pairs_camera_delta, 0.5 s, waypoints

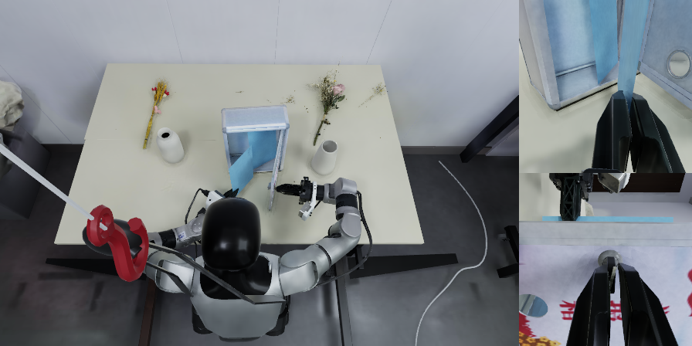R 62 47 976, -99 -10 6, 0 -48 -88, 5. L -77 55 1040, 61 -67 42, 79 54 -30, 2. Camera 1019, 1 -47 -88

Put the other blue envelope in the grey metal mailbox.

R: position x=+0 y=+0 z=+0 grip=-5 | L: position x=+18 y=-18 z=+8 rotation rx=-0.5 ry=+0.2 rz=-3.0 grip=-2
